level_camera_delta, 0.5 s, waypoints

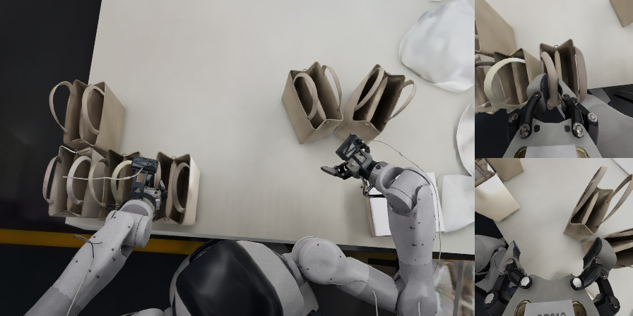R 288 1144 280, -61 56 55, 68 1 74, 126. L -240 1156 188, 11 79 60, 99 0 -17, 15. Camera 1510, 0 97 22, 100 0 0

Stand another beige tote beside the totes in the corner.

L487502497500500500485
